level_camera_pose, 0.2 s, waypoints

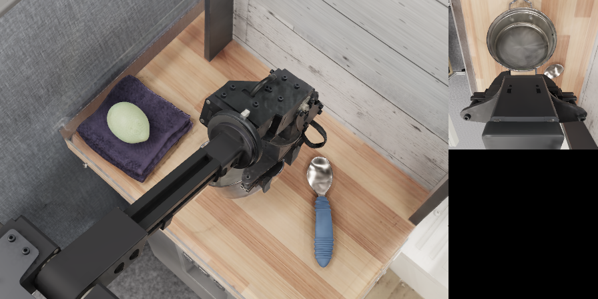R 53 653 242, 0 100 -2, 66 1 75, 37. Camera 763, 0 93 37, 100 0 0
R513663311500600498566501575037

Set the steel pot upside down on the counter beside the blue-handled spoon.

R513654304523595478569500573000
